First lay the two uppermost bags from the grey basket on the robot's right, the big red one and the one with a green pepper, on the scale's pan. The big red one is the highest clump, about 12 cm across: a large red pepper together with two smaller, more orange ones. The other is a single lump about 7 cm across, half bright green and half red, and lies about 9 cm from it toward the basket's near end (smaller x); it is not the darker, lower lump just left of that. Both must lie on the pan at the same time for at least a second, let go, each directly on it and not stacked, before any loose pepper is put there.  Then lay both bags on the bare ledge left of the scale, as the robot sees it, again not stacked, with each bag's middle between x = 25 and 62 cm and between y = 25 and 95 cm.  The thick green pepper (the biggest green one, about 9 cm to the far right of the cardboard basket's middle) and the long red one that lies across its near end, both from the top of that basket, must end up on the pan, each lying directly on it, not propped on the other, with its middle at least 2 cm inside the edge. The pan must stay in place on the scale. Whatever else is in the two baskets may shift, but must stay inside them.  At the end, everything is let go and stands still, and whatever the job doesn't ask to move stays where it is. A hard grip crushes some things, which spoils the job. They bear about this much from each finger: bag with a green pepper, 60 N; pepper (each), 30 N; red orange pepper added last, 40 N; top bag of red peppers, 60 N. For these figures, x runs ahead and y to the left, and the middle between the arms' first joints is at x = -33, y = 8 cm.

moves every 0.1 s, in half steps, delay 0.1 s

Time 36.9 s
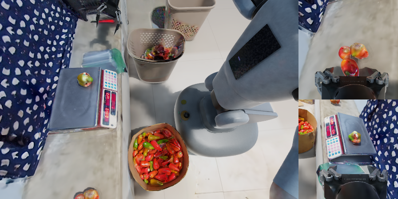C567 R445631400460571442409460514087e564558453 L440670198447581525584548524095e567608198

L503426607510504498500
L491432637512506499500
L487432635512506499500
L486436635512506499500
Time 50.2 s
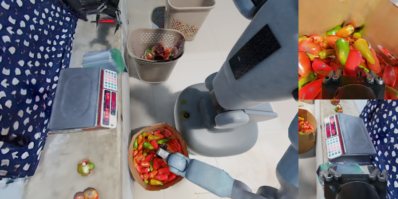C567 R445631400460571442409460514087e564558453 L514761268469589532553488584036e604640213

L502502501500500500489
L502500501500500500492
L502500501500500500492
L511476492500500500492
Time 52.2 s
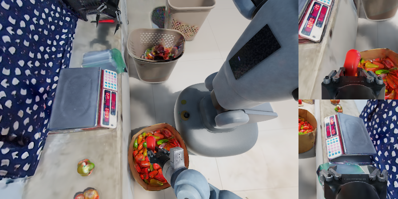C567 R445631400460571442409460514087e564558453 L501674262459580543591536519031e604592183

L404394539502510514490
L393408554503506512490
L386420559502504510490
L389438572e375566559
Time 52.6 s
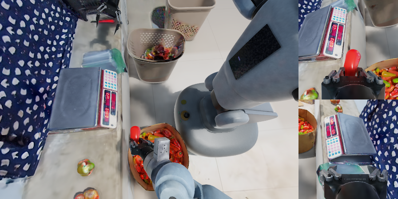C567 R445631400460571442409460514087e564558453 L482655272456576547589543513031e590601188

L387452575e368552569
L389464583501498498490
L389474583500498496490
L391484586501498494490
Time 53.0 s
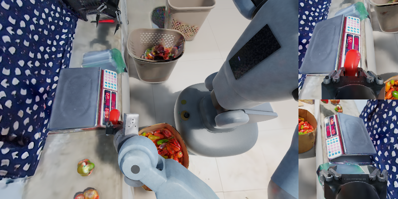C567 R445631400460571442409460514087e564558453 L460647289456576548589543513031e564611202

L393490582499494493490
L393492582499494493490
L392492584499496493490
L392492580500494491490
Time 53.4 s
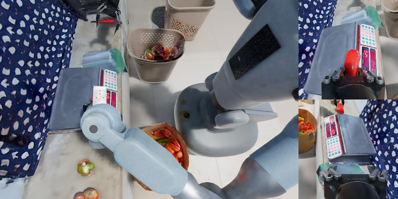C567 R445631400460571442409460514087e564558453 L438645308459578547591539515031e541608223

L392492580498494490490e416456633
L406514569498496495490e437462625
L421532560500496496490
L444554529498494495490
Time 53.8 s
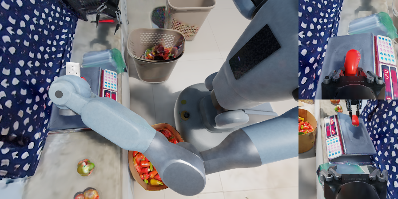C567 R445631400460571442409460514087e564558453 L418646326461580546592535516031e526601247

L465556519
L480548506
L486536507
L492516503
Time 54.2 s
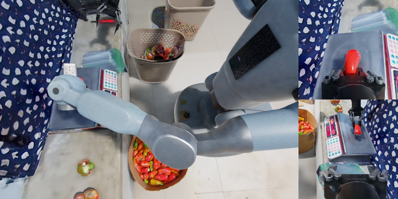C567 R445631400460571442409460514087e564558453 L412656331462581545592534517031e523599259

L496504498
L497498496
L496496498
L498496499
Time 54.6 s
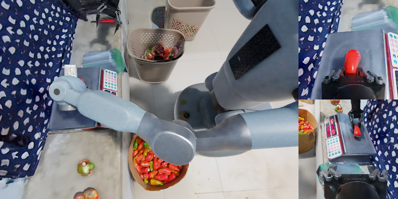C567 R445631400460571442409460514087e564558453 L411658331462581544593533518031e522599261

L498494499
L498496499
hold
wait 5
L500498500502500501528
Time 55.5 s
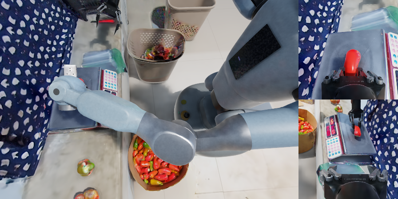C567 R445631400460571442409460514087e564558453 L411658331462581544592534518031e522599261

L500498500502500501528
L503500499500500500521
L504502502500500500506
L512478488
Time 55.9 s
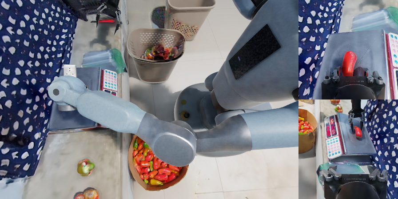C567 R445631400460571442409460514087e564558453 L411657331461581545592534518058e523599259

L523458473e504490444
L540438457e512492413
L553430448
L576450436500506504500
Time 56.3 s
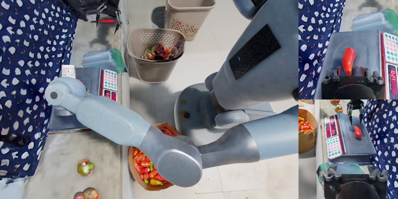C567 R445631400460571442409460514087e564558453 L416648323461581544592534519058e525599247

L596478428504506506500
L609504418502504505500
L612508422501506507500
L611506424503506508500
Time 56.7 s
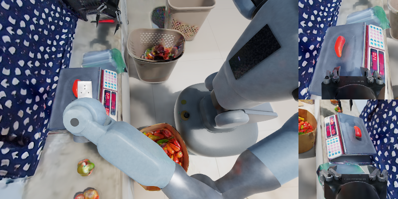C567 R445631400460571442409460514087e564558453 L435644305459579545591537518058e539605222

L611508417503504508500
L612510420502504505500
L612512420502502505500
L610522421503498504500e635508428
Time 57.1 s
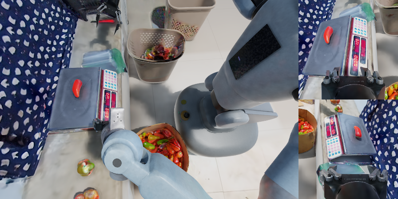C567 R445631400460571442409460514087e564558453 L456646287456576547590541517058e562609202

L612534422504496502500e642498438
L612548431506490496500
L612560431505484494500
L608578444507480490500
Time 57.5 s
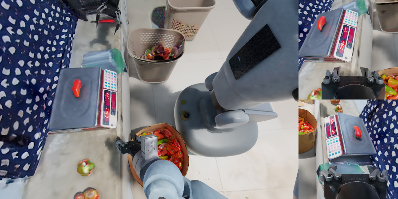C567 R445631400460571442409460514087e564558453 L477653270452574547588541525058e590606189

L604592452509476485500
L598608464512470479500
L591618472511466476500
L582626485513462473500
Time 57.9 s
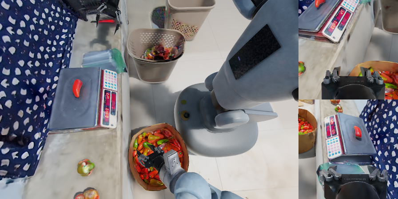C567 R445631400460571442409460514087e564558453 L496671260450575543584529546058e609596184

L574630493514460471500
L569634499514458471500
L567636498514458471500
L556636504513462473500
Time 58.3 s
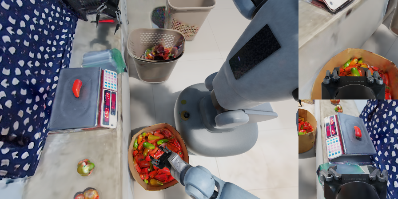C567 R445631400460571442409460514087e564558453 L509697258453581535569509572058e615603187

L546638506512464475500
L525630514508470482500
L510628516507478486500
L493604519504488491500e474564541
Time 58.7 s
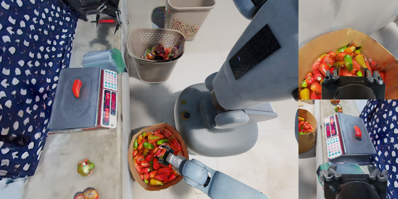C567 R445631400460571442409460514087e564558453 L515724260457585531550494586058e618620196

L482584516503492495500e463548531
L478556514
L486542511
L493520506
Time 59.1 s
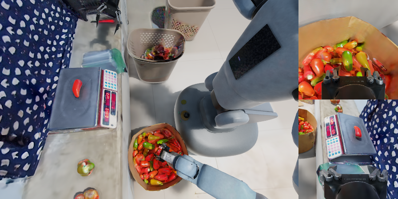C567 R445631400460571442409460514087e564558453 L512739264458586530545490589058e613630203

L500506504
hold
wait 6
L487522505501498498500
L473546510501496498500
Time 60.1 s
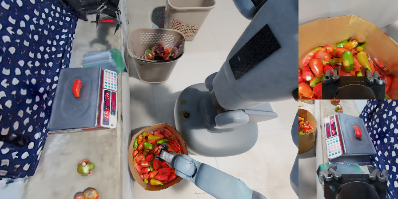C567 R445631400460571442409460514087e564558453 L511741265459586531545490589058e611632205

L465568514501494498500
L462578515502494496500
L469570514
L474556508
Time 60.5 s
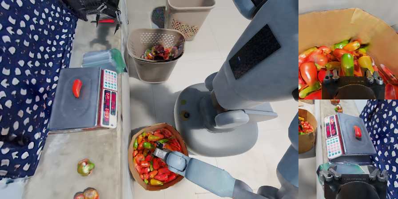C567 R445631400460571442409460514087e564558453 L504754269459586531542488590058e604640213

L483542503
L488530503e474506512
L494516499500500500492e481500502
L497508496499500502492
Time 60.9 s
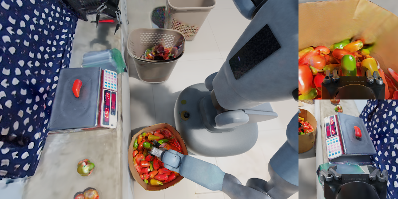C567 R445631400460571442409460514087e564558453 L500761271459586531542488590057e598644218

L499504497500500500484
L503502499498500499484
L501500498500500500484
L502500501500500500490
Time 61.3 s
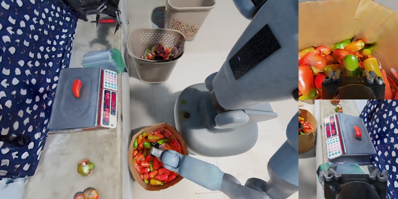C567 R445631400460571442409460514087e564558453 L500762271459586531542488590040e598643218

L503502499500498500492
L503502499500498500492
L501502498500500500492
L501502498
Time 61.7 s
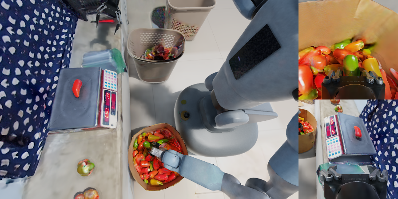C567 R445631400460571442409460514087e564558453 L500762271458586531542488590039e598643217

L500500500
L512476493
L523452484
L525420481495518502490
L517396482489534506490
L502394490487546509490
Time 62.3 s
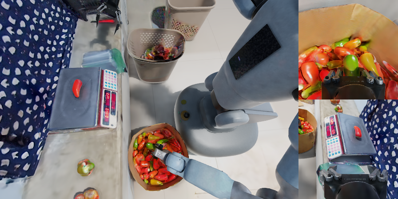C567 R445631400460571442409460514087e564558453 L505751266461587531549491587039e602637210

L497404505484554510490
L492406503483554512490
L491402500483554512490
L486384496484552515490
